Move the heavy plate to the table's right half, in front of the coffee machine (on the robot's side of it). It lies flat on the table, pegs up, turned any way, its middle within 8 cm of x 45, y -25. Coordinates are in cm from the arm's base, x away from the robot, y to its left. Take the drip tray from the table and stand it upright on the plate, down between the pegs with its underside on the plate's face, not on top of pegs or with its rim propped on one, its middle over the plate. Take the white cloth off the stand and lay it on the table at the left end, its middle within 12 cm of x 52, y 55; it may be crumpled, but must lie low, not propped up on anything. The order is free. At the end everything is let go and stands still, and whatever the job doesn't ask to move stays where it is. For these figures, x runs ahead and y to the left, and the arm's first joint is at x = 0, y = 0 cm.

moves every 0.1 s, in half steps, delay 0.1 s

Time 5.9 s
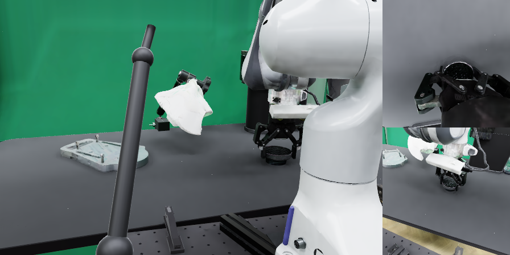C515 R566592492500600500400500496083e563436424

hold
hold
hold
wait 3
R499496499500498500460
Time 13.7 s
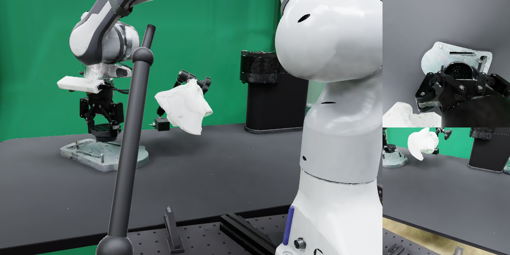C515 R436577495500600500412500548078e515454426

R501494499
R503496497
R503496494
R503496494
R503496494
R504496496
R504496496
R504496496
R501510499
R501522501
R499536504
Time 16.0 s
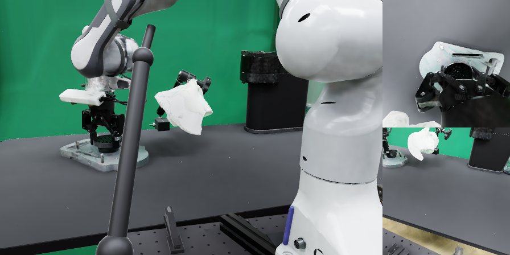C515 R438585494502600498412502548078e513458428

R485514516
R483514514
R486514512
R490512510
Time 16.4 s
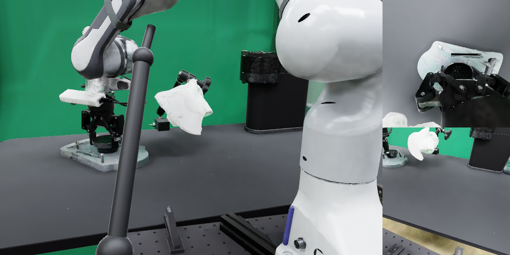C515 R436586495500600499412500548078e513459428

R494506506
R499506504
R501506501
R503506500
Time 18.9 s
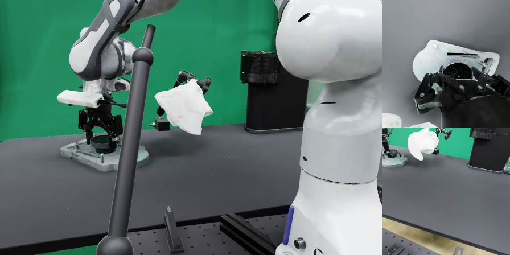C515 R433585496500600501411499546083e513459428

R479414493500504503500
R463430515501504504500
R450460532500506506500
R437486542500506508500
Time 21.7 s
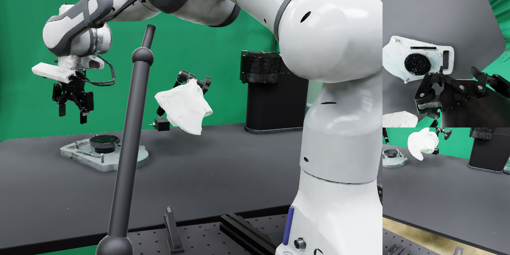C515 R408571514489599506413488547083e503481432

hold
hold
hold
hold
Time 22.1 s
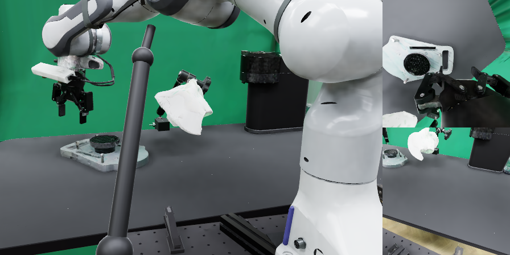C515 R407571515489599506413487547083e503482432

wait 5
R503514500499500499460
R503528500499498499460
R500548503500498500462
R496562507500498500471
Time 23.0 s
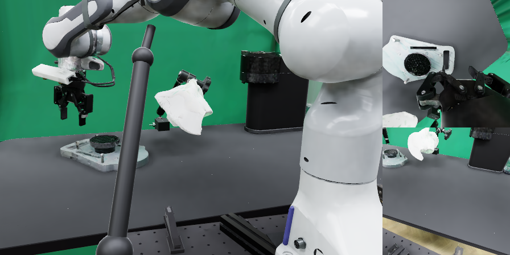C515 R408573514490599505412489547062e502484432

R492566509501500501480
R487564513503500503488
R485558513504500504500
R483548514506500506500
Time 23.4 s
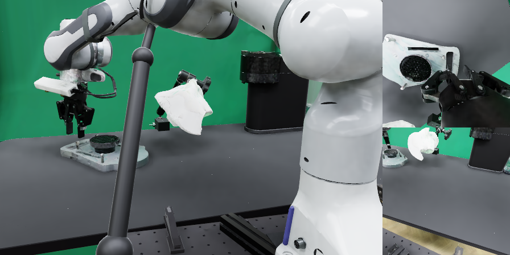C515 R409584513492600503412491547041e501489433

R483532514506500506500
R486526514506500506500
R487520513506500506500
R489520512506500506500
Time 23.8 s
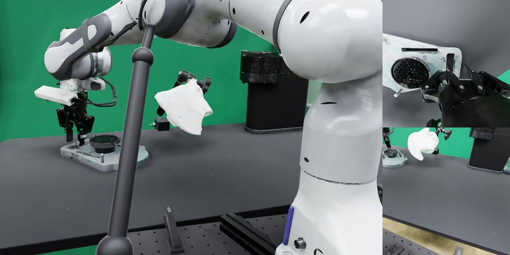C515 R409588513492600504412491547041e501493433

R489518512504500504500
R490518510504500504500
R490518510504500504500
R492522509504500504500
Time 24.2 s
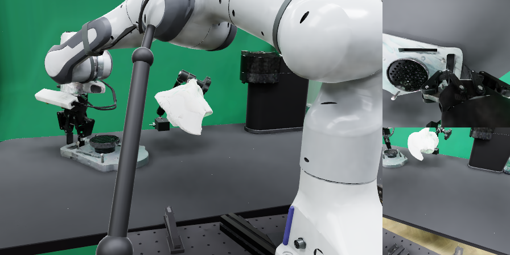C515 R409590514491600504412490547041e501494433

R494522509
R494518509
R496516507
R496512507
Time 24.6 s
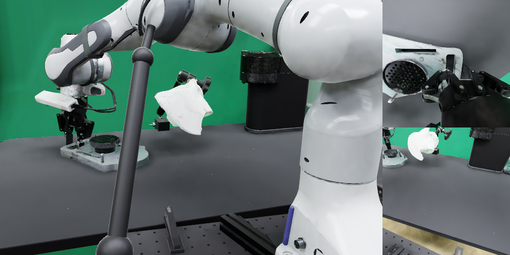C515 R408591514491599504412490547041e501495433

R497510509
R497508509
R496508507
R496504507
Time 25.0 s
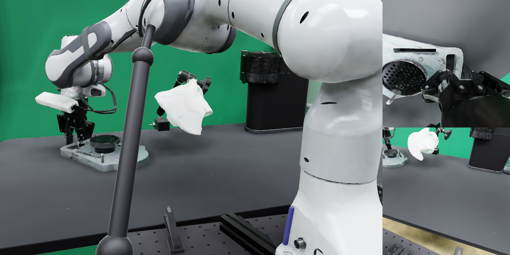C515 R408592514490599505412489547041e501495433

R496500504
R496498504
R496496501
R497496500
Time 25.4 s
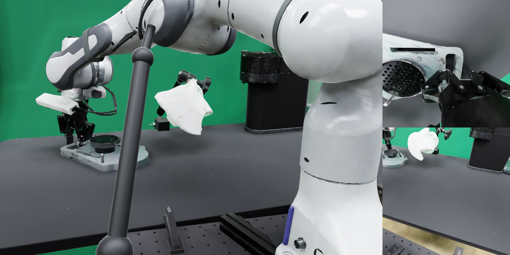C515 R408593515490599506413488547041e501496433

hold
hold
hold
hold
R500500500500500500460
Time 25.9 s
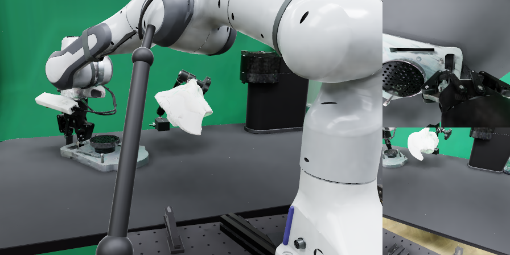C515 R408592515489599506412488547041e501496433

R500500500500500500460
R500500500500500500461
R500500500500500500470
R500500500500500500477
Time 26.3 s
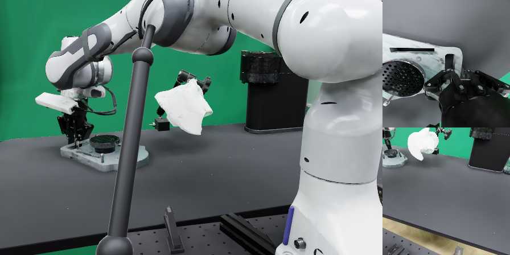C515 R408592515489599506412488547023e501496433

R500500500500500500477
R500500500500500500477
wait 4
R500494500
R500486500
R500482500
R500480500
R504480499
R507480496
R517480488
R525480480499500499490
R540480470497500494490
R556480462494500492490
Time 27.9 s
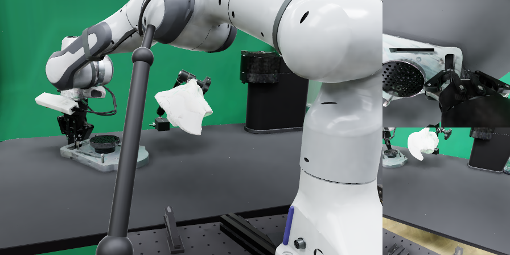C515 R408592514489599506412487546023e501493433

R574480449491500486490
R588480440490500482490
R602480432490500482490
R612480424491498480490
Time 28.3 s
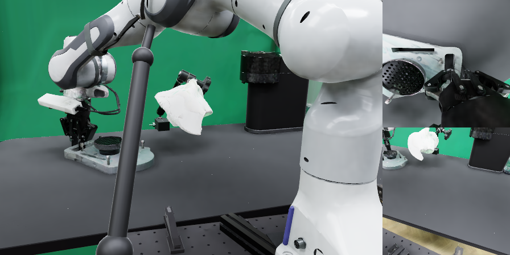C515 R414592509493600503411492546022e503484433

R620480422493498485490
R624480420496496487490
R630480417497494489490
R636480414496492490490
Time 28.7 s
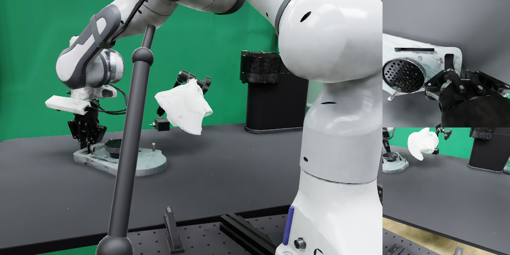C515 R424592502496600502411496544022e507472431

R638482411496490490490
R638482411497488492490
R638480411497486492490
R637480413498484493490
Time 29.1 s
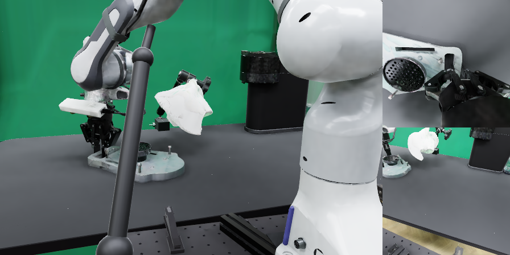C515 R437592494497600501409497540022e512460429

R636482414497482494490
R634482416497480494490
R634482418497480494490
R634482421497480494490
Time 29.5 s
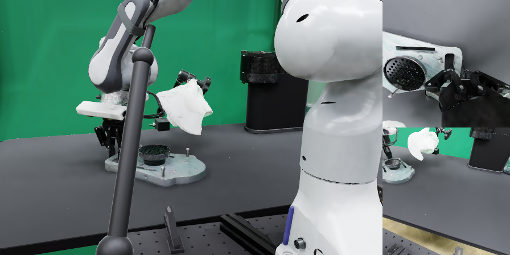C515 R452592486498600501405497532022e519451426

R636482425497478494490
R636480428497478494490
R637482433500476494490
R636480437500476494490
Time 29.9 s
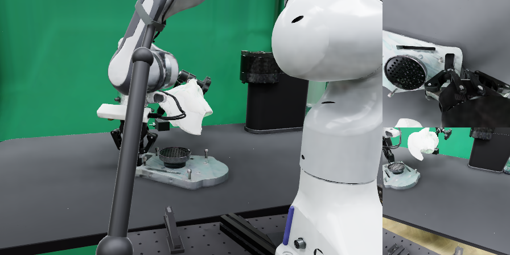C515 R465592480498600500403498523022e525445424

R635480441500474494490
R635480444499474496490
R635480450499474496490
R635480455500476497490
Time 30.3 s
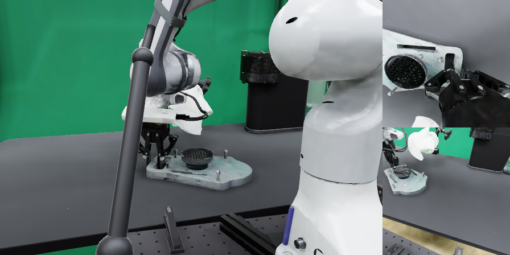C515 R480592476498600500401498512022e532440422

R632480461500476497490
R631480465501476496490
R630480472501476496490
R628480474501476496490
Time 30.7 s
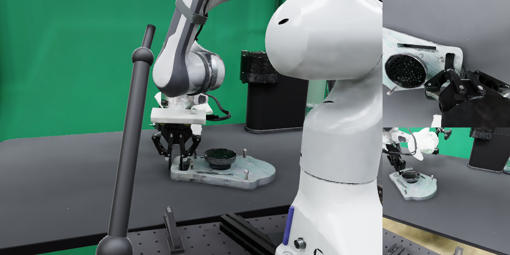C515 R497592474499600500400499500022e540436420

R627480481500478497490
R626480485500480497490
R623480491501480499490
R620480496501482499490
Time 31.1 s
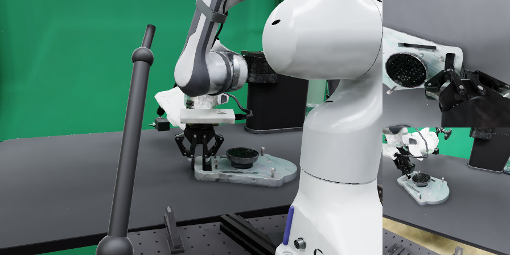C515 R511592475499600499400499492022e546434420

R617482499503484497490
R615482505503484497490
R612482508503486497490
R612480514503486497490
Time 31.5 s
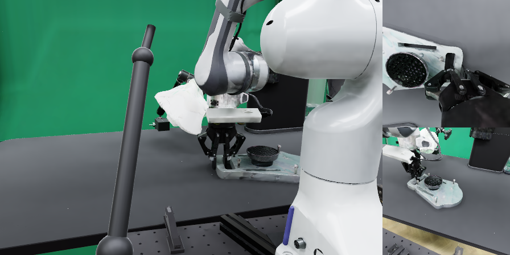C515 R525592478499600499401499486022e552434420

R611482518501488499490
R609482522501490499490
R607482528500494497490
R595482531
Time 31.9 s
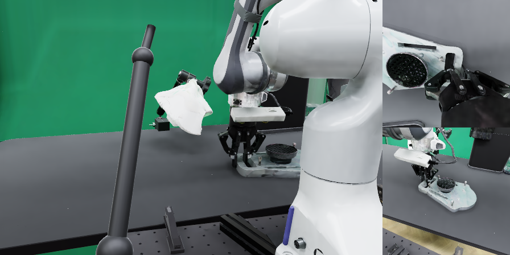C515 R540592482499600500402499482022e558434420

R571482527
R558482526
R551482522
R548482522
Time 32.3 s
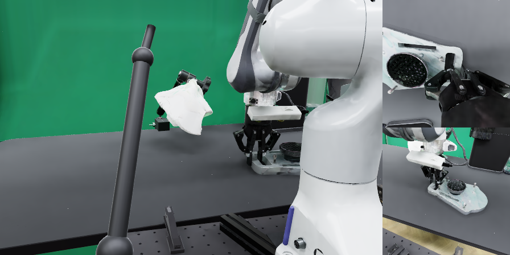C515 R549592486499600500402499481022e562434421

R547482520
R538482515
R536482512
R531482511
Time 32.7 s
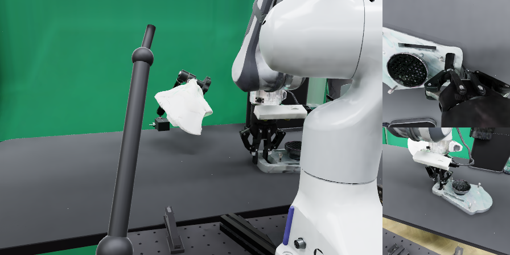C515 R553592489499600500402499481022e564435422

R533482509
R528482508
R524486504
R520490502
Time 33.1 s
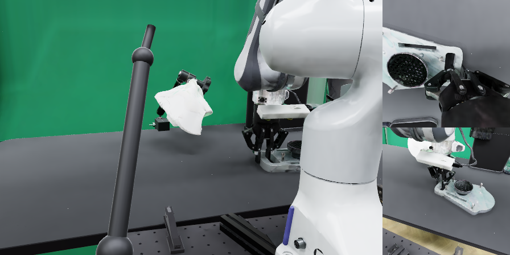C515 R555592490499600500402499481022e565435422

R517494500
R517496500
R517496500
R517496500
R517496500
R517496500
R516496498
R511496497
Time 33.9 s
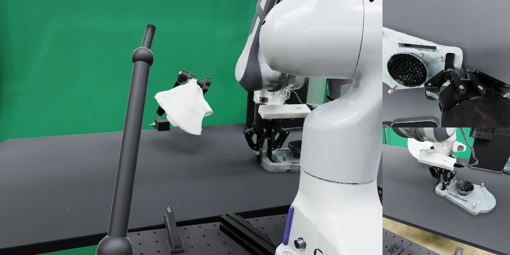C515 R556592490500600500402500481022e565436422

R507496496
R501496496
R501496496
R501496496
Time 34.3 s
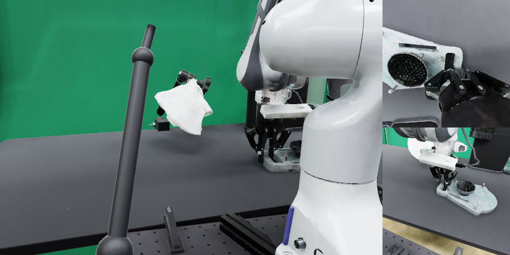C515 R557592490500600499402500480022e565436422

R500496497
R500496497
R500496497
R500496497
R499496496
R499496496
R499496496
R499496496500500500520
R497496497501500501520
R499496499503500500520
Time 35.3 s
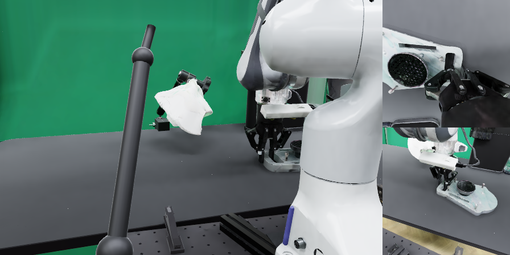C515 R558591490500600500402500481029e565435422

R494500494500500500513
R490508490
R490512490
R491510494
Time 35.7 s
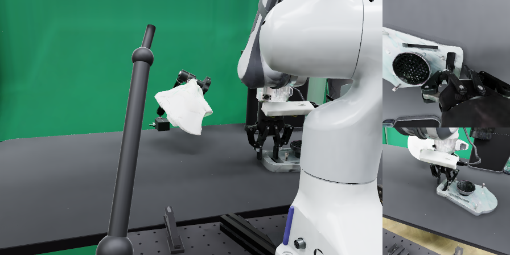C515 R558590490500600500402500480042e565435421

R494508500
R494508503
R496506504
R496506504
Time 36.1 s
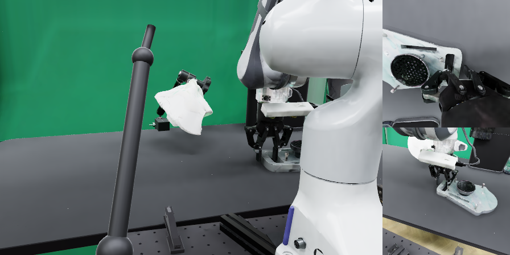C515 R557590489500600499402500480042e565435421

R499506504
R500490506
R502472507
R499430507503502500540
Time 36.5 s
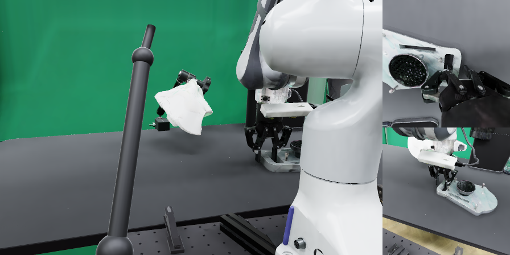C515 R557591489500600499402500480042e565434420

R497388509501500501540
R478360512500498500538
R461348518499496499530
R442350522500496497521
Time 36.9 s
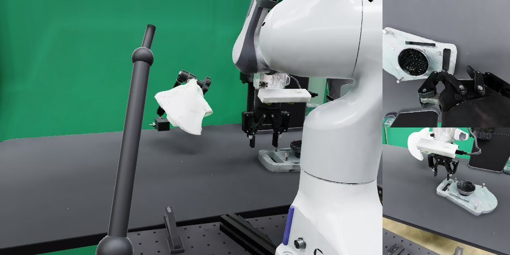C515 R553576492499600500402499481070e562429412

R431358525499496499513
R426368528499496499505
R424372530
R421376532
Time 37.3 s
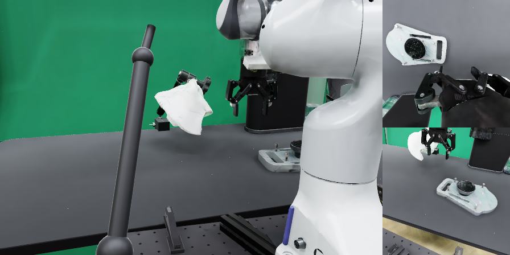C515 R542556497500600501402500478082e556424401

R421378532
R421390535
R421402535
R421420535
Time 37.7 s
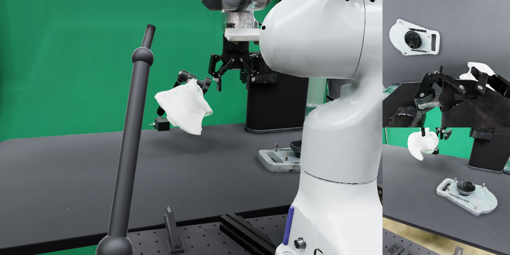C515 R529540503501600501403501477082e553423397

R424432535
R445456528
R444466532
R438472538
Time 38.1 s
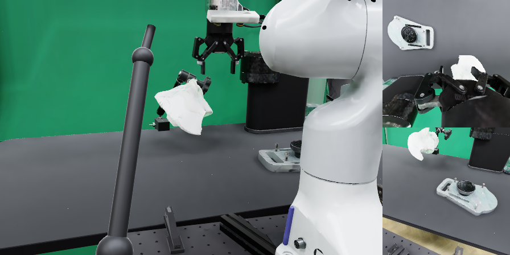C515 R519531507500600502403500477082e552423399

R429476545496502499500
R423478548
R446486539
R453490538
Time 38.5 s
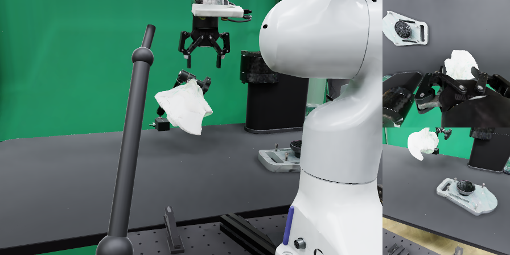C515 R507528511499600501403499477082e551425404

R460492536
R460492533
R468494527
R474494525
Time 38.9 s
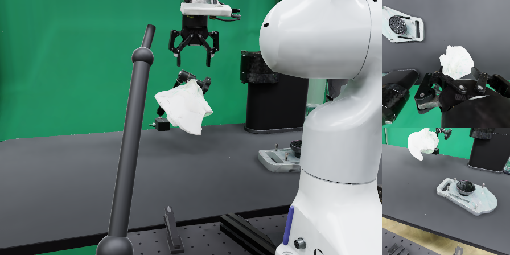C515 R501528515499600501403499477082e550428410

R478494523
R482494522
R483494520
R485494519
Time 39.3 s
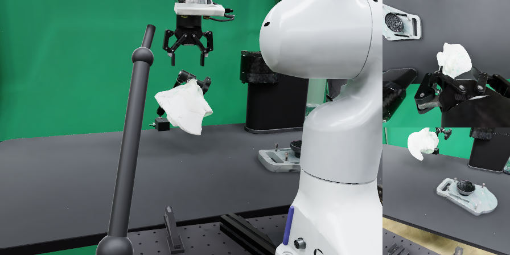C515 R498528517499600501403499477082e550429412

R486492517
R485492516
R489492514
R495494511
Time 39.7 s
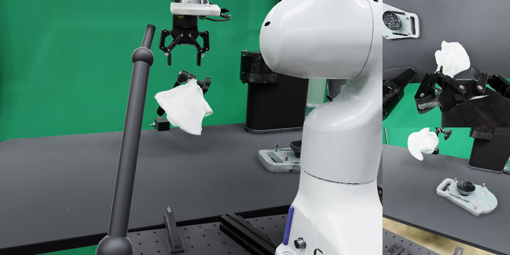C515 R495528518499600500403499477082e549430414

R499494510
R503494508
R504494507
R504494507
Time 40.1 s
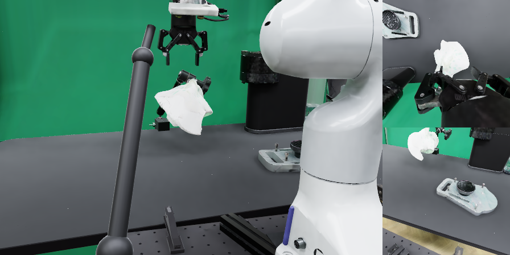C515 R494528518499600500403499477082e549431415

R503494506
R501498504
R500500503
hold
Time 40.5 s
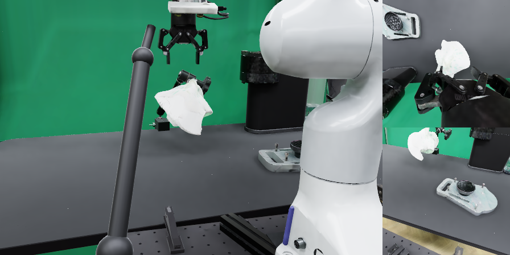C515 R495527519500600500402500478082e549431416

hold
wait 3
R500514500
R499530499
R494556497
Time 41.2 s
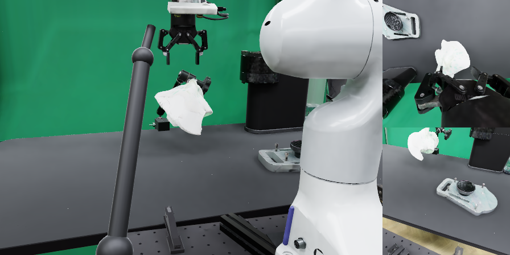C515 R495528519501600499402500478082e549432417

R490578499
R489590500
R489592500
R493576499
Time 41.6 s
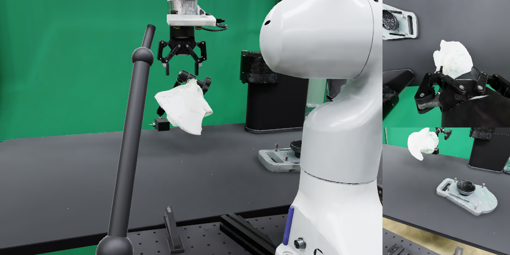C515 R493540519501600498402500478082e549435421

R496560499
R500540500
R501526501507498501500
R501514501507498501460
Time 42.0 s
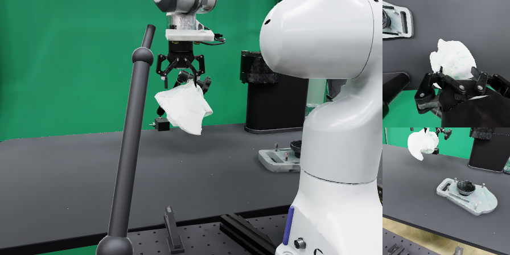C515 R493546519500600497402500478082e549436424

R501510501506498500460
R503508500506500500460
R503506500506500500460
R503506500506500500460
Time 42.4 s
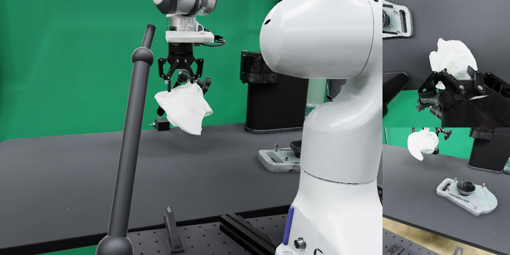C515 R493547519500600498402500478053e549437424

R503506500506500500460
R503506497503500500460
R504502496503500500464
R504498496503500500473
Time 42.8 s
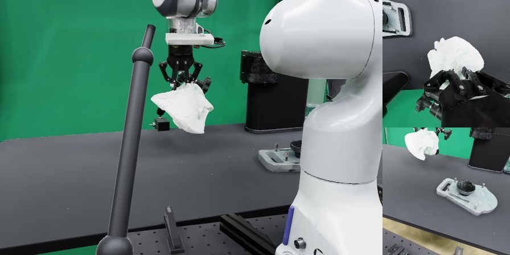C515 R493548519500600499402500478018e548437424

R504494496501500501482
R504492496500500500485
R501494496500500500485
R500496497499500501485
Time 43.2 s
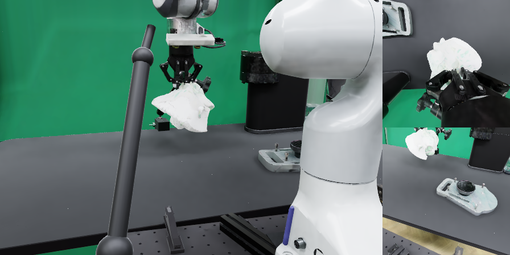C515 R493547519500600501402500478014e548436423

hold
hold
hold
hold
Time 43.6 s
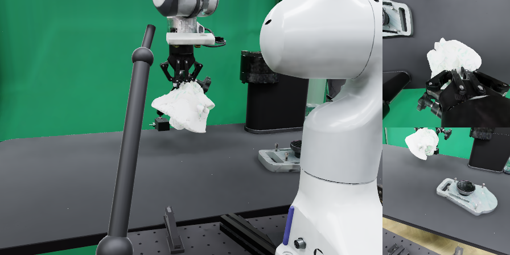C515 R493547519500600501402500478014e548436422

R499488499
R497472497
R497442494
R498416490
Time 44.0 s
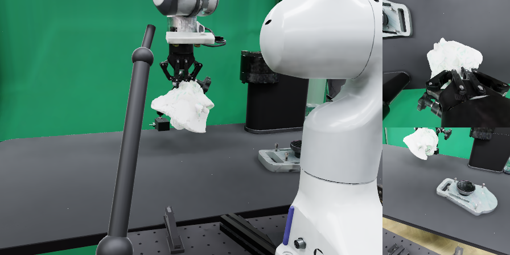C515 R493544519499600501402499479014e548434420

R495392482
R490378476
R485380469499494499490
R484386465499494499490
